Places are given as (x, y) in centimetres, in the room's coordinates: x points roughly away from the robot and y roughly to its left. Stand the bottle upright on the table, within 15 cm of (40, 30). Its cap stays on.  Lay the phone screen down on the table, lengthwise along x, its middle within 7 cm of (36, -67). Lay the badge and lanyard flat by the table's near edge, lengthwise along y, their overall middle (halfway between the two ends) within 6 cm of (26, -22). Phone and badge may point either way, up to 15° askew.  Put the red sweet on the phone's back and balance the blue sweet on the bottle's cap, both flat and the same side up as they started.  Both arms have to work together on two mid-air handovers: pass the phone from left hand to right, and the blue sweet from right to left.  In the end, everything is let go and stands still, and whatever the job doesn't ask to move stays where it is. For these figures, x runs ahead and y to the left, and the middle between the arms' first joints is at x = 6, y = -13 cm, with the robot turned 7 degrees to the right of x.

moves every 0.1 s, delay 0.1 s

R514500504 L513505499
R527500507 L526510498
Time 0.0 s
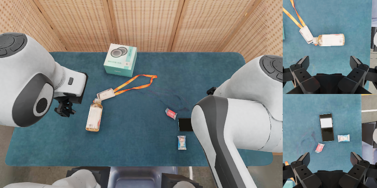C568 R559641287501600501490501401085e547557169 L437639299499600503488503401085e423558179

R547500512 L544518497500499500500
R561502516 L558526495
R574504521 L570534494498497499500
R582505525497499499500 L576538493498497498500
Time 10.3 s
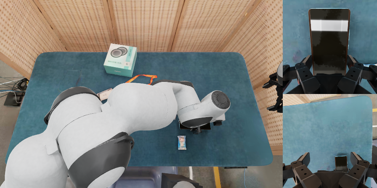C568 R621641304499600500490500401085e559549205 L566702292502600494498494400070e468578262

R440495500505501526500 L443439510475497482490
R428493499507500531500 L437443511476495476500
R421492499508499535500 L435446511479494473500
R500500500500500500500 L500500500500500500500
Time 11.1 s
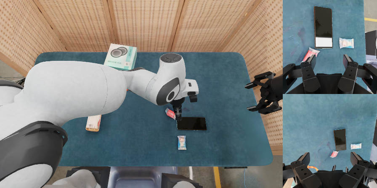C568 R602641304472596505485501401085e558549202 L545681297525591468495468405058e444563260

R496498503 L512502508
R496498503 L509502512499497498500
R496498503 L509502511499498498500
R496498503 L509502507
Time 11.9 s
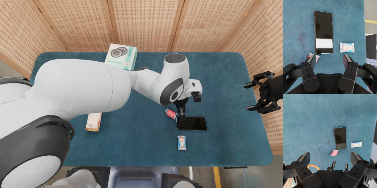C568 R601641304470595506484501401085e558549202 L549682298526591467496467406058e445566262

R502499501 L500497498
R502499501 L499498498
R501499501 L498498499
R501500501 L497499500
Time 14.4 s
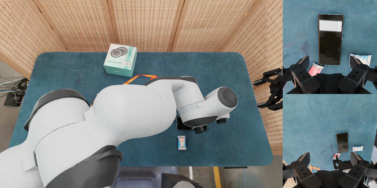C568 R611641307470595505485501401085e561550210 L564692293499600500501500400085e467572257

hold
L499498500
L499497500
L499498500
L499498500
L498498500
L498498500
L498498500
L498498500
L498498500
L498498500
L498499500
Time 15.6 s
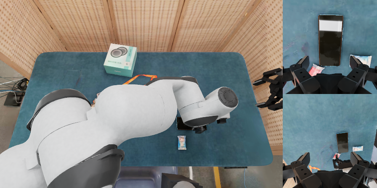C568 R611641307470595505485501401085e561550210 L565693293499600500501500400085e467572257

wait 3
L499501499
L499508498
L499516498
L500528498500501500500
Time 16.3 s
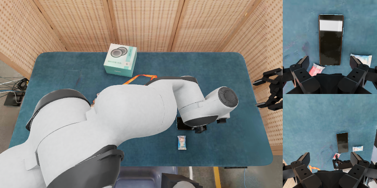C568 R611641307470595505485501401085e561550210 L564693293499600500501500400085e467572257

L503537499
L507545499500502498500
L509549499
L510545499
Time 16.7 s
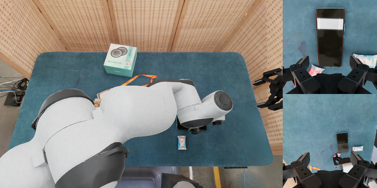C568 R611641307470595505485501401085e561550210 L562701293497600501498501400085e469575258

L510540499
L511529500
L512521502
L512514503500498497500
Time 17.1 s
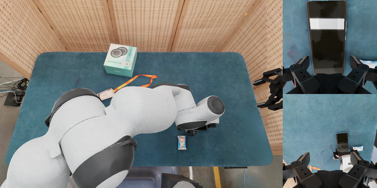C568 R611641307470595505485501401085e561550210 L562711292497600500496500400085e472579261

L513511503501498497500
L513509503501498498500
L512508503500498498500
L512508502500498498500
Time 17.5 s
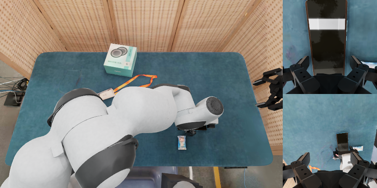C568 R611641307470595505485501401085e561550210 L562712292498600500496500400085e473580261

L512508502500498498500
L512508502500498498500
L511508502500498498500
L508506501
L504504501
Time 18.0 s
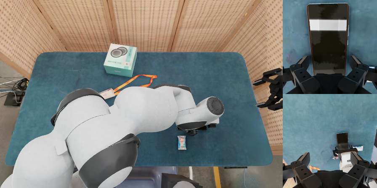C568 R611641307470595505485501401085e561550210 L564714292499600500497500400085e474582262

hold
L500498500
L499496500
L499497500
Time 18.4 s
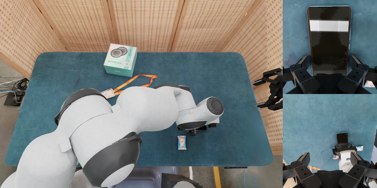C568 R611641307470595505485501401085e561550210 L565715293500600500498500400085e475583263

L498497499
L498497499
L498497499
L498497499
L498498499
L498498499
L497498498
L497499498
L497500498
L497500498
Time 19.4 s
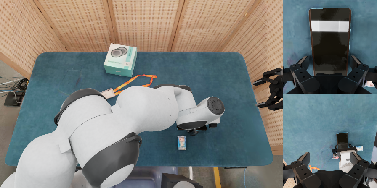C568 R611641307470595505484501401085e561550210 L566714293500600501498501400085e474583262

L497500498
L498500499
hold
hold
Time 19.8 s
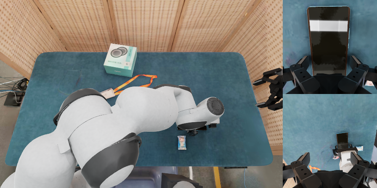C568 R611641307470595505484501401085e561550210 L565714292499600500497500400085e474583262

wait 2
L499500500500499500495
L499500500500499500495
L500500500500499500491
L500500501500500500495
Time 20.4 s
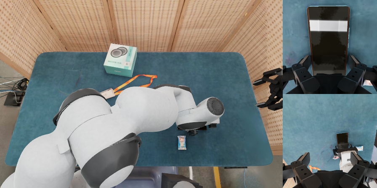C568 R611641307470595505484501401085e561550210 L565714292499600500498500400080e474583262

L500500501500500500478
L500500501500500500483
L500500501500500500484
L499501500500500500486
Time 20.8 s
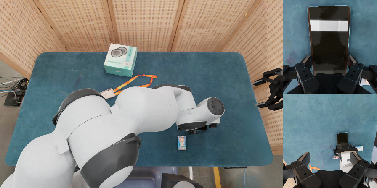C568 R611641307470595505484501401085e561550210 L565714292499600501498501400072e474582262

L501501501500500500486
L501500501500500500486
hold
L501490501
L501481501
L496467502497500498490
L491455502494500497490
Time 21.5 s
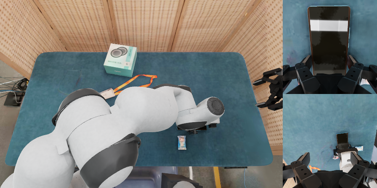C568 R611641307470595505484501401085e561550210 L565713293499600501498501400072e473581262

L480444502487500494490
L468438503482500491490
R486499499501500505500 L454436506477500486490
R473498499502501511500 L444437508475499482490
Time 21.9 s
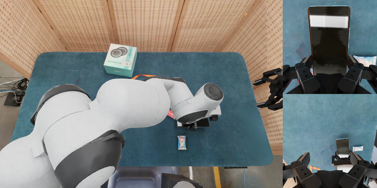C568 R611641307470595506484501401085e561550210 L561698294506599489500489401072e464574262

R454498497503501518500 L438439509477498476490
R442498493504500523500 L437442509480496472490
R430497490506500528500 L440445507486495468490
R422495488508499531500 L443447505491494466490
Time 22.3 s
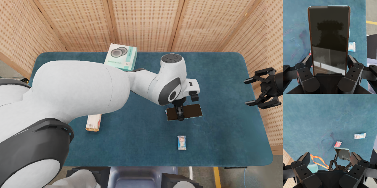C568 R598640309454588509481500402085e561550209 L544680299531589466498465406072e444564259

R418494487509499532500 L449450504498494464490
R417493486509500533500 L453452505503494463490
R416493486509500533500 L457456506508495463490
R416493486510500534500 L461457507510495463490
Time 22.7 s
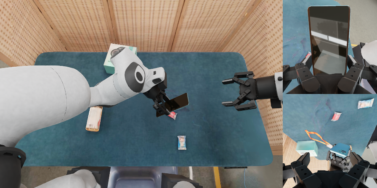C568 R574639308428567515479499402085e560549206 L529666302565566464489461409072e433555246

R416493486510500534500 L466459508513496462490
R417493487510501534500 L470458510514497461490
R421492487510501532500 L473459511514497460490
R424492488510501531500 L475459513514497460490
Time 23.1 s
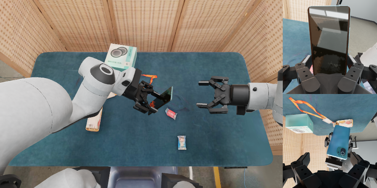C568 R549637307409537520478498403085e560549205 L516656303586542471480475405072e435551235

R436492489509501527500 L480463514512498463490
R446494490508501523500 L485467514511498466490
R462496493507501517500 L493472514508498472490
R473498496506501512500 L497476514506498477490
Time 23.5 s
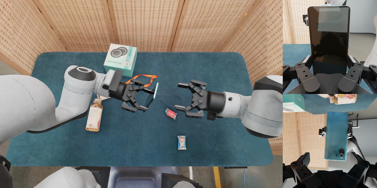C568 R529635304403509523477498403085e560549206 L508649304595518474475492403072e430552237

R486500498504500507500 L501481513504497483490
R493500499504500504500 L504482513503497487490
R497500500504500503500 L505483513503498490490
R498500500504500502500 L505483512503498491490
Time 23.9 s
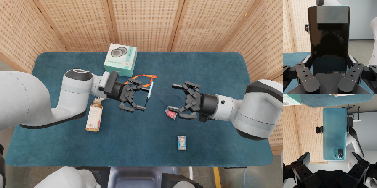C568 R524634303403503524476497403085e560549207 L506648304596509475475497403072e425553242

R498500499503500502500 L505483513503498492490
R498501499503500502500 L504484513503498492490
R498502499503500501500 L503487511502498493490
R499502499 L502491508501499495490
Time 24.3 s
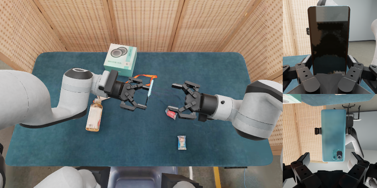C568 R524634303403501524476499403085e560549207 L507645305597505476476500403072e425553242

L501496504500499497490
hold
hold
hold
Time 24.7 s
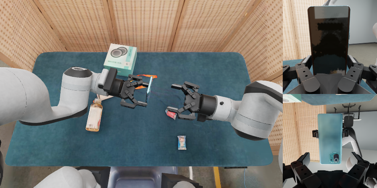C568 R524635303403500524476500403085e560549208 L507643307597502477477501403072e423554244

L501500498
hold
hold
hold
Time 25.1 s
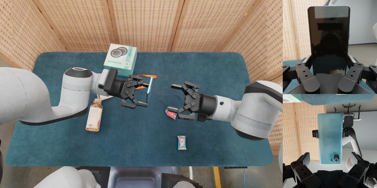C568 R524635303403500524476500403085e560549208 L508643307597501477477501403072e423554244

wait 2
R493499502
R486499504
R476499506
R468501507
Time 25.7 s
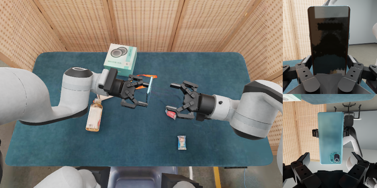C568 R522634304403499524476500403085e559549209 L508643307597501477477501403072e423554244

R464502507
R462503506
R466502504
R471502503
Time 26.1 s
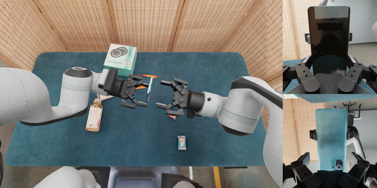C568 R512634307403499524476500403085e557549209 L508643307597502477477502403072e424554244

R479502502
R485501501
R491501500
R494501500
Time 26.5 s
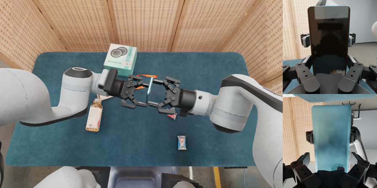C568 R505634308403499523477500403085e556549210 L508643307597502477477501403072e424554243

R496501499
R496501499
R496502499
R496502499
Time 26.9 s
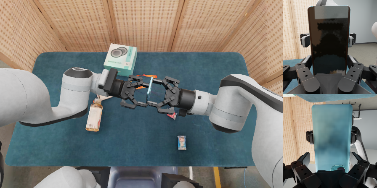C568 R505634308403499524476500403085e556549210 L508643307597502477477501403072e424554243

R497501498
R498499498
R500498498
R502498499
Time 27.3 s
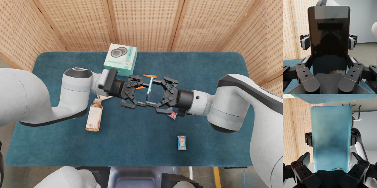C568 R504635308403501524476500403085e556549209 L508643307597502477477501403072e424554243

R502499499
R502500500
hold
hold
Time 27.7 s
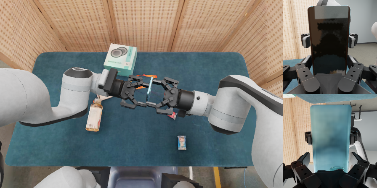C568 R504634308403500524476500403085e556549208 L508643307597502477477501403072e424554243

R500500501500499500495
R500500501500499500495
R500500501500499500490
R500500501500499500495
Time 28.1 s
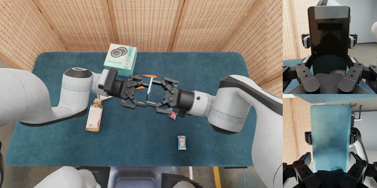C568 R504634308403500524476500403080e556549208 L508643307597502477477501403072e424554243

R500500501500499500478
R501500501500499500483
R501500501500499500484
R500500501500499500486
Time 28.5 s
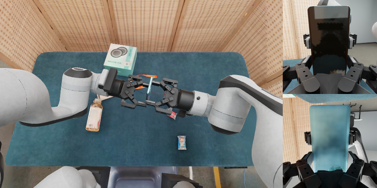C568 R504634308403500524476500403072e556549208 L507643307597502477477501403072e424554243

R500500501500499500486
R500500501500499500486
L500500499500501500514
L500500499500501500513
L500500499500501500513
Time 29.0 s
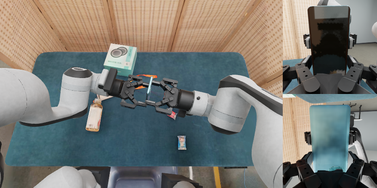C568 R504634308403500524476500403072e556549208 L507643307597502477477501403076e424554243

L500501500500500500505
hold
hold
hold
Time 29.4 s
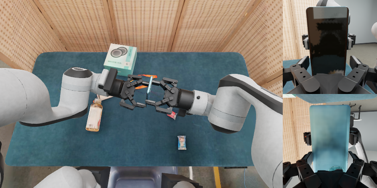C568 R504634308403501524476500403072e556549209 L508643307597502477477501403085e424554243

hold
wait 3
R511502496500499499490 L491502502
R522504494501498498490 L482503504499499502500
R538510490505495495490 L472507505496496506500
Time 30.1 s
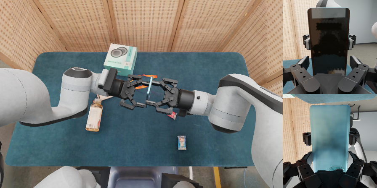C568 R505635307402501522478500402072e557549209 L507643307597502478478501403085e424554243

R549516489508492492490 L464510504494495510500
R560525487512487487490 L458516500490491516500
R565533486515483483490 L455521496487489520500
R568540486517479479490 L455527492484485526500
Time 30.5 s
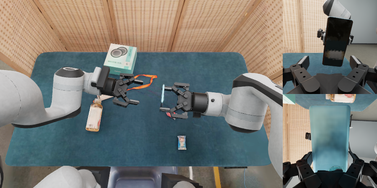C568 R520640301401510512489510401072e559550212 L499645311599507484485491401085e425553240

R569544487519477477490 L456532490482483530500
R569545487520475477490 L457533489481482532500
R569544486520474477490 L457533489480481533500
R569543486520474477490 L456533490480480533500
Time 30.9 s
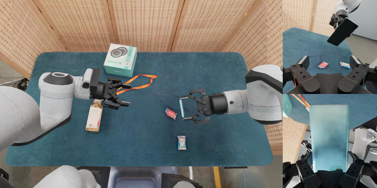C568 R542653295406534493518528406072e561551221 L487653311595531497506470405085e436551228

R570543486521474477490 L455533490480480533500
R570544486521475476490 L455534490479480533500
R570543486522475476490 L457534489479480532500
R570543486522475476490 L457534490479481532500
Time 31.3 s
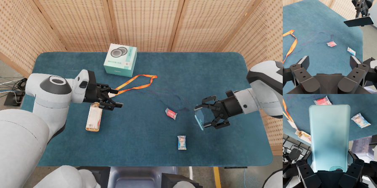C568 R564667289423560477551536422072e563553226 L475662310581558506537457418085e448552215

R570542485522474476490 L457534490479481532500
R569542484522474476490 L455534491479481532500
R568543482522474477490 L454533492479480531500
R566543480523474477490 L454533492479480531500
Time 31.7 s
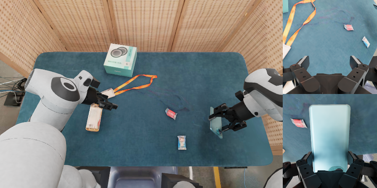C568 R588681284449582474579532448072e564553226 L464671308558581504566456438085e457555210

R565543479523474477490 L454531494479480530500
R563541479522475477490 L455530496479481530500
R560539479522476478490 L456528498479481530500
R551533483519478481490 L459526500480482528500
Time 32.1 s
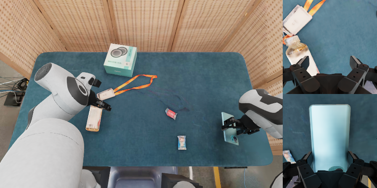C568 R611694278478596483596518478072e565553225 L451681305530595493588470464085e462557213

R545529485516481483490 L462525501481482526500
R532521490512486486490 L468521502483485522500
R523516495509490490490 L473518503485487519500
R511509500507495494490 L481512503489491513500
